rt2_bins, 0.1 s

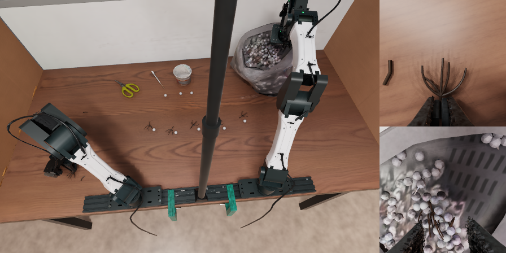R 537 -379 276, 61 -15 -78, -24 -97 0, 33. L 149 518 19, -37 4 -93, 28 96 -7, 1. Camera -199 43 879, 51 -3 -86, -8 -100 -2

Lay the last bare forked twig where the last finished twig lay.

0 128 128 128 128 128 128 163 128 129 128 128 128 128 255
